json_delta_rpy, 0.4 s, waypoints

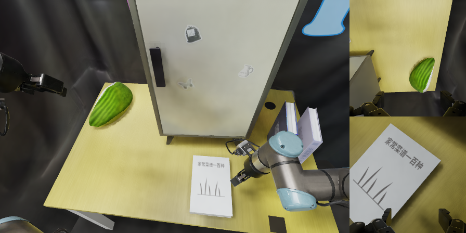R 375 -129 109, 5 21 -98, 67 -73 -12, 75. L 380 444 538, 49 2 -87, -1 100 1, 88. Camera 57 34 884, 61 14 -78, 14 -99 -7

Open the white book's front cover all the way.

{"right": {"position": {"x": 21.6, "y": -16.1, "z": 10.4}, "rotation": {"roll": -25.4, "pitch": -11.9, "yaw": 34.4}, "grip": 0.85}}
